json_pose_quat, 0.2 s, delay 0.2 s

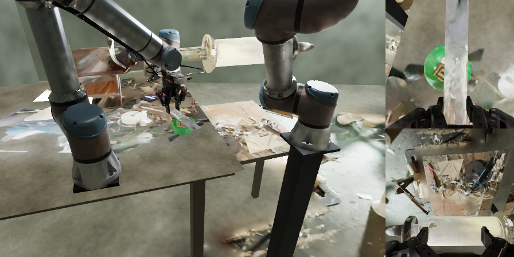R 372 -459 740, 50 -2 -86, 2 100 -1, 88. L 272 94 383, -1 0 -100, -32 95 0, 41. Camera -734 266 876, 84 -22 -50, -25 -97 0
{"right": {"position": [0.372, -0.459, 0.740], "rotation": [0.261, 0.009, 0.965, -0.008], "gripper": 0.088}, "left": {"position": [0.272, 0.094, 0.383], "rotation": [0.003, 0.163, -0.987, -0.001], "gripper": 0.041}}

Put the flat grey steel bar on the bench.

{"left": {"position": [0.213, 0.178, 0.371], "rotation": [0.003, 0.163, -0.987, -0.002], "gripper": 0.030}}
